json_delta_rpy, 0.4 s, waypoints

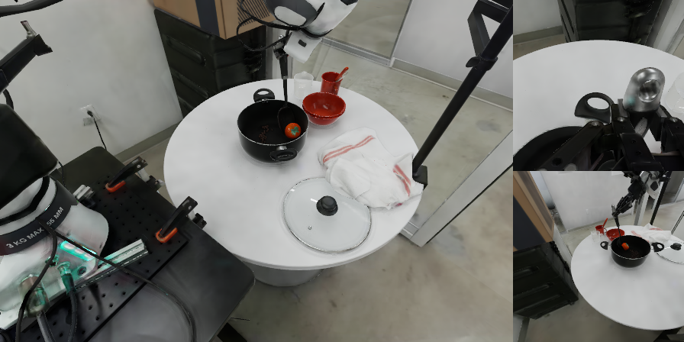R 736 15 279, 34 65 -68, 89 -45 1, 23. Camera 73 -434 650, 49 43 -76, 63 -78 -4

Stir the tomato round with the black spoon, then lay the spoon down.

{"arm": {"position": {"x": -6.7, "y": -21.6, "z": 7.5}, "rotation": {"roll": 0.3, "pitch": 1.0, "yaw": -13.9}, "grip": 0.00}}
